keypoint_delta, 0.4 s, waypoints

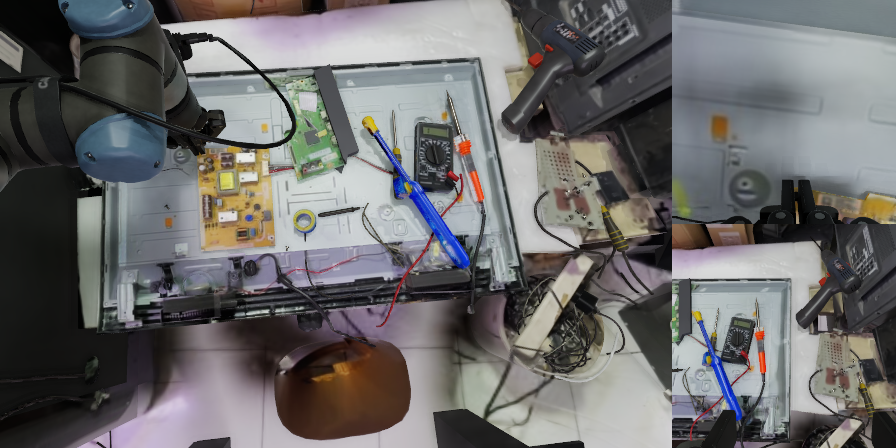R 378 239 99, -5 87 49, 99 0 10, 87. L -203 629 283, 0 100 0, 97 0 22, 6. Camera 708, 5 97 23, 100 -5 0

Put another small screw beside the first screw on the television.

L497477496494501498505501500
